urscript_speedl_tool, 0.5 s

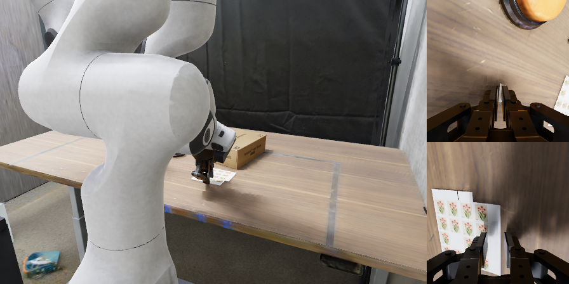R -16 397 815, 9 91 41, -40 41 -82, 20. L -203 399 948, 59 81 1, 81 -59 1, 6. Camera 427, 0 34 94, 100 0 0

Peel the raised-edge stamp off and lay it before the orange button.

speedl(in_tool([-0.001, -0.003, -0.003, 0.00, -0.01, 0.00]), a=5) # right
rq_move(195) # right
speedl(in_tool([-0.002, 0.003, 0.001, 0.00, 0.00, 0.00]), a=5) # left
rq_move(236) # left
